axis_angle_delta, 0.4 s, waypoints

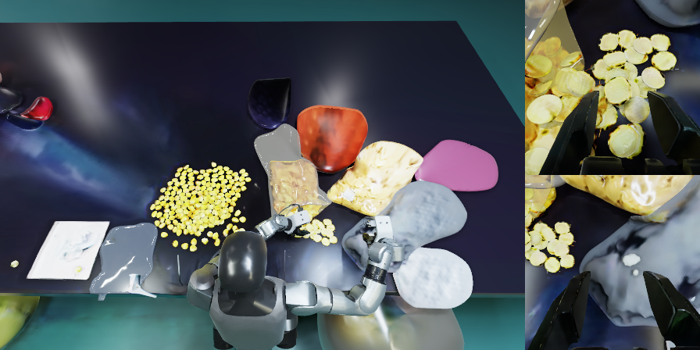R 238 -417 154, 58 3 -81, 3 -100 -1, 49. L 304 -197 47, 18 -76 -62, -97 -23 -1, 45. Camera -124 -47 1127, 53 3 -85, 5 -100 -1

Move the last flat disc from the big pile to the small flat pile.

right position: 0.0 0.0 0.0; gripper: 5.0
left position: -1.5 14.7 2.5; rotation: 0.83 0.15 -0.53 22.7
